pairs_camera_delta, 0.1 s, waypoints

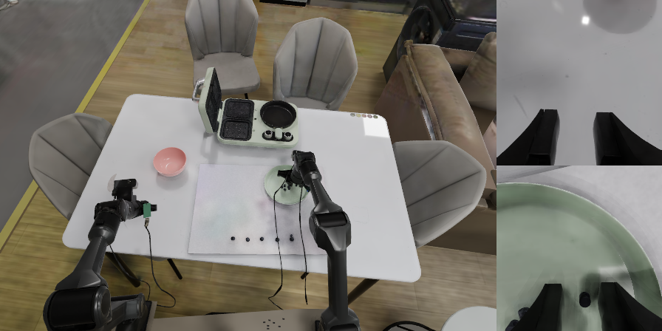R 191 73 1172, 2 41 91, 97 21 -11, 23. L -364 139 963, -7 10 99, 100 -5 7, 24. Camera 1029, 3 -56 -83

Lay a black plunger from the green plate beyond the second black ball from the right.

R: position x=+2 y=+4 z=+1 rotation rx=+0.8 ry=+0.4 rz=+0.7 grip=-5 | L: position x=+0 y=+0 z=+0 rotation rx=-0.1 ry=-0.4 rz=-0.2 grip=-1
